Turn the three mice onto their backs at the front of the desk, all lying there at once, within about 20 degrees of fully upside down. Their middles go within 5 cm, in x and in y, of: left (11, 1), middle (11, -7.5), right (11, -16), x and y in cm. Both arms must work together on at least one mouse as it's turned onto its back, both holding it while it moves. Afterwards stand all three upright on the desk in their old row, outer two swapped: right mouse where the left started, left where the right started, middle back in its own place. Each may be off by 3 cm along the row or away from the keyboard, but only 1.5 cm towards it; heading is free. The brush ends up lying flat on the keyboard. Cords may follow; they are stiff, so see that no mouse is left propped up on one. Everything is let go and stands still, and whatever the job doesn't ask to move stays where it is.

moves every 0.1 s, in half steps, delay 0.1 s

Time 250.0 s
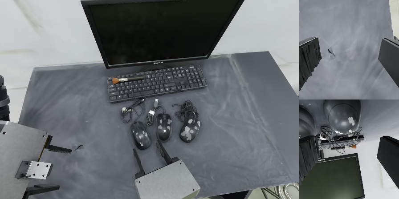C565 R502617261462544581408474472072e528560132 L446602248524597497489500401072e403579293

R523450469483548577500e523454455
R521466472483550583500e516464459
R523478469480552590500
R523480471483550591500
R521482472487548590500
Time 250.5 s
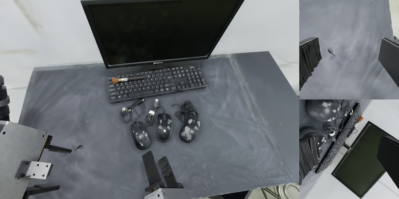C565 R508608254472533590449415515072e532551121 L446602248524597497489500401072e403579293

R521484470485548591500
R521484470478546591500
R521482472474548588500
R520478474471550584500
R520476474469554585500
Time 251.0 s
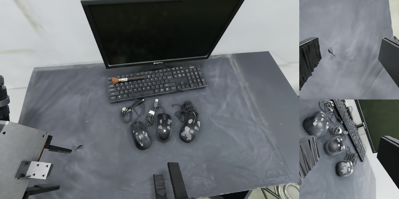C565 R515604245492538592554424536072e533539115 L446602248524597497489500401072e403579293

R522474475468558583500
R519472478474558575500
R519472478478560572500
R514476484483552560500
R513482486488544547500e491472498
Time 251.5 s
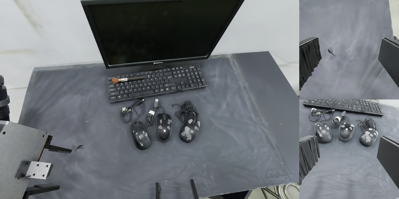C565 R519599238505559580599490502072e531516119 L446602248524597497489500401072e403579293

R507488494494522524500e500498492
hold
hold
hold
hold
